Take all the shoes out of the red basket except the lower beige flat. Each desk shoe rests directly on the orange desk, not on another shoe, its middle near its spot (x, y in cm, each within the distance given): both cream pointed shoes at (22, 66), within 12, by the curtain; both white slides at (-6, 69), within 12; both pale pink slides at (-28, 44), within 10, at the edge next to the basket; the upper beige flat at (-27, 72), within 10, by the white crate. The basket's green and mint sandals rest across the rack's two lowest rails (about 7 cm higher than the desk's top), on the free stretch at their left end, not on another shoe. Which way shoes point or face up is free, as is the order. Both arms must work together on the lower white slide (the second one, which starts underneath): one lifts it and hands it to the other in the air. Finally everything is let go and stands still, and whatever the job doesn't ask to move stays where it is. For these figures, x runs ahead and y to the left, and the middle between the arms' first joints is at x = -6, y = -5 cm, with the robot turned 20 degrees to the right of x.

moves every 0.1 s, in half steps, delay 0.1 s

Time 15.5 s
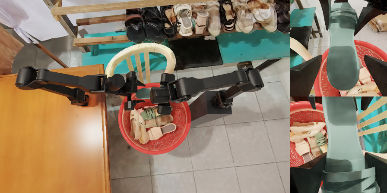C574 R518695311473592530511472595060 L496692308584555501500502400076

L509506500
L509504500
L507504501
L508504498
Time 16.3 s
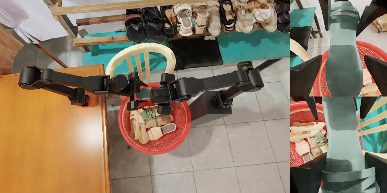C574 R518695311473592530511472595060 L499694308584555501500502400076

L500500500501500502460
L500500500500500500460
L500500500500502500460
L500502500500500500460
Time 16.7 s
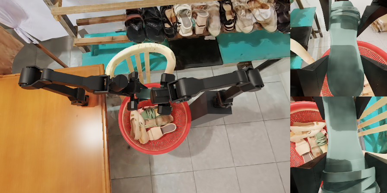C574 R518695311473592530511472595060 L499694309584555501500502400050

L499498498500500500460
L499500498500500500460
L501500502500500500460
hold
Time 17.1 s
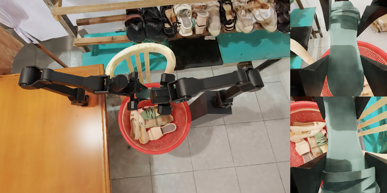C574 R518695311473592530510472595060 L499694308584555501500502400049

hold
hold
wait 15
R499500503500502500527
R499500503500502500527
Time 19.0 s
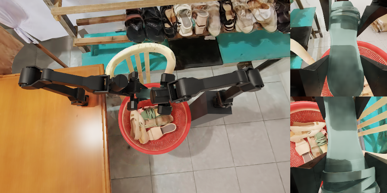C574 R518695311473592530511472595070 L499694308584555501500502400048

R500498500500500500525
R501500497500498500505
hold
hold
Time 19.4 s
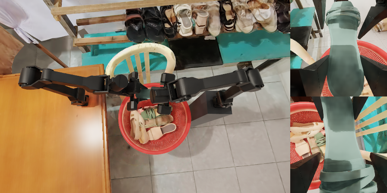C574 R518694311473591530511472595086 L499694308584555501500502400048

hold
hold
R503490497500500500492
R505476496500500500492
R507470492
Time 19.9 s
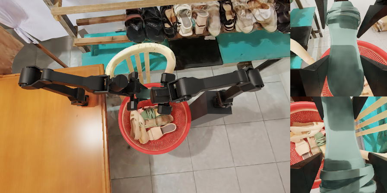C574 R518693310473592530511472595075 L499694308584555501500502400048

R508472494
R507472492
R507470492
R508472494
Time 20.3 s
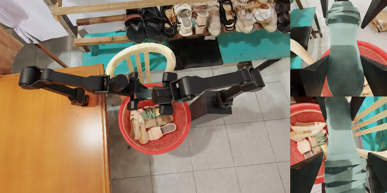C574 R520687309473592530511472595078 L499694308584555501500502400048

R506472495
R505480496
R502492499
hold
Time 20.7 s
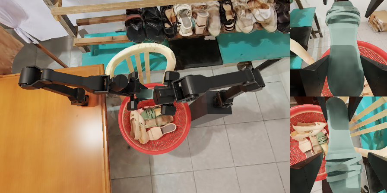C574 R521683308473591530511472595078 L499694308584555501500502400048

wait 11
L496498511500498500490
L487494539501486502490
L473486579501472502490
L451482613499458503490
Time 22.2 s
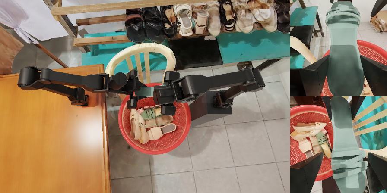C574 R521683308473591530511472595078 L495692318582556512512503401048

L428478639499446503490
L403478647499440503490
L378482645500434504490
L360482631500430504490
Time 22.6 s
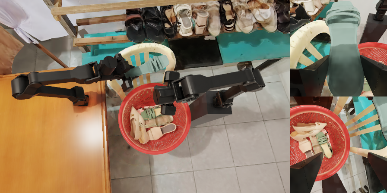C574 R521683308473591530511472595078 L479688343572557540547503412048

L347484613499428503490
L341488589499432503490
L345492561499436503490
L359496539499442503490
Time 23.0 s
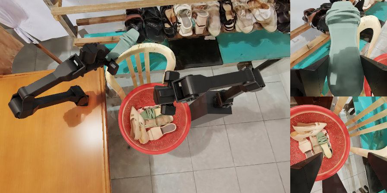C574 R521683308473591530511472595078 L446685362540558570585505448048

L384500521499452503490
L412500510500464500490
L447502500500480500490
L478500499500492500490
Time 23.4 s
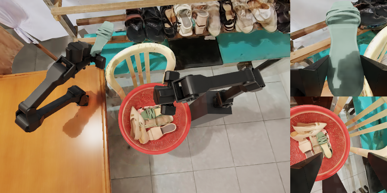C574 R521683308473591530511472595078 L432685364524559577594505467048

L496500500
hold
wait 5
L503500505
L506500522500496500490
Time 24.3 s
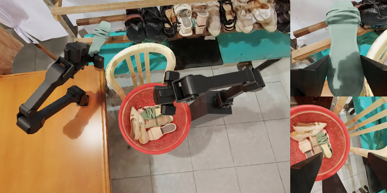C574 R521683308473591530511472595078 L432685365524559577594505468048

L511502543497492499490
L516504563498488496490
L517510580498486496490
L516520592498486496490
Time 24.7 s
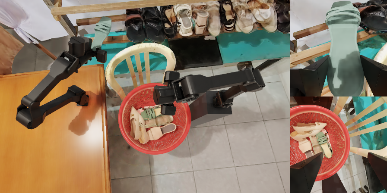C574 R521683308473591530511472595078 L435687379518560578597503475048

L511530601498484496490
L507540600498484496490
L500548595498484496490
L494550587500486496490
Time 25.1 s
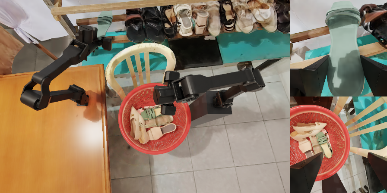C574 R521683308473591530511472595078 L435696398510561579599501486048

L492550572498488496490
L494538554499492498490
L495522531
L497512512
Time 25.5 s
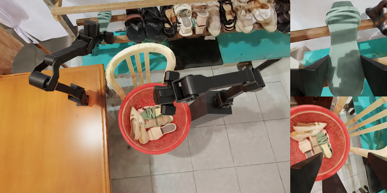C574 R521683308473591530511472595078 L434702407507561579600499492048

hold
hold
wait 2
L501512502
L500524500
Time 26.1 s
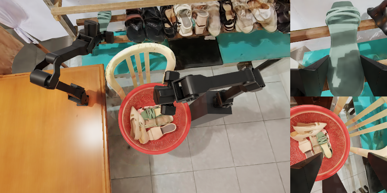C574 R521683308473591530511472595078 L434704407507561579600499492048

L499532498
L499528498
L499518498501500502526
L499512498499500503526
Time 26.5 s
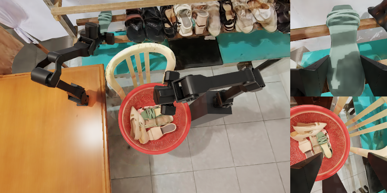C574 R521683308473591530511472595078 L434706408507558581600499492049

L498512496496500502525
L499506498
hold
L497504499
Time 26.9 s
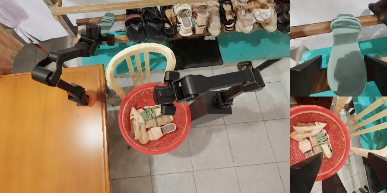C574 R521683308473591530511472595078 L434708407507560580600500491074

hold
hold
hold
L500492491500500500512
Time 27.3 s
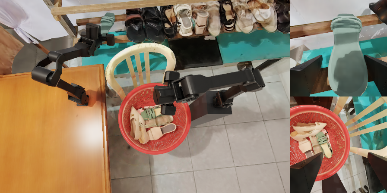C574 R521683308473591530511472595078 L434708407507560579600500491077

L499480483502500499512
L499478478500500500506
L496476482
L498476481
